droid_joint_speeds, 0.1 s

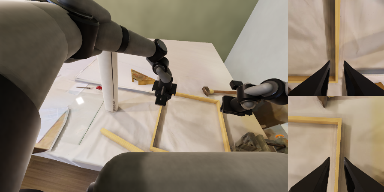R joints -102 58 -129 -99 132 8 19, 397 -329 61, 40 -9 -91, -24 -97 -1, 29. L joints -88 9 -93 -70 -26 -48 -47, 453 -39 68, 0 0 -100, 29 96 0, 28. Torso joints 680. Base. Camera 62 58 495, 70 -1 -71, 0 -100 1

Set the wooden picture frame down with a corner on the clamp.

[-0.02, -0.03, 0.00, 0.00, 0.00, 0.00, 0.00, 0.67, 0.00, 0.00, 0.00, 0.00, -0.01, 0.00, 0.04, 0.67, 0.000, 0.000, 0.000, 0.00]
